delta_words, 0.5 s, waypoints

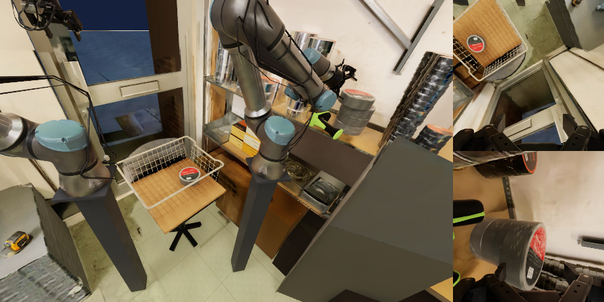R 601 260 875, 88 41 23, 36 -90 22, 88. L -603 162 835, -11 89 44, -98 -3 -20, 88. Camera 482, 6 61 79, 100 -10 0

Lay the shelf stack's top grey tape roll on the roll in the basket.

R left 3 down 37 near 1 tipaway 7 cw 3 tipright 1
